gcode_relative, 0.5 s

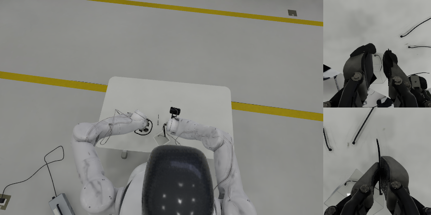R 492 -17 68, 36 4 -93, -11 -99 -8, 0. L 458 164 98, 20 -13 -97, 86 -44 24, 10. Camera 26 37 1359, 42 3 -91, 10 -99 2

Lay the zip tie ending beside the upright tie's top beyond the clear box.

T1 G91 G1 X46.3 Y-43.0 Z-16.6 A-0.4 B-1.9 C8.4 S0.0
T2 G91 G1 X-5.6 Y-17.8 Z-3.2 A-0.4 B0.3 C2.1 S10.1
